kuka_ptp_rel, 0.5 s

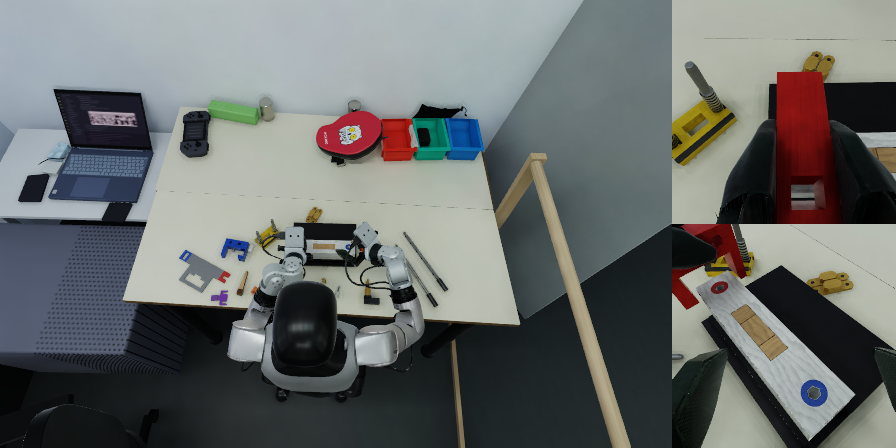R joints -25 -35 5 -16 24 57 45, 334 -81 116, 50 72 -48, 79 -60 -8, 82. L joints -26 7 -17 -30 -67 68 75, 336 67 117, 86 2 -51, 2 -100 -1, 24. Camera -155 -40 1126, 48 0 -88, 3 -100 2

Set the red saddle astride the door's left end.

L: PTP_REL {A1 0.39, A2 -1.41, A3 1.05, A4 -0.26, A5 1.80, A6 1.64, A7 -1.19}
L: GRIP(0.0)
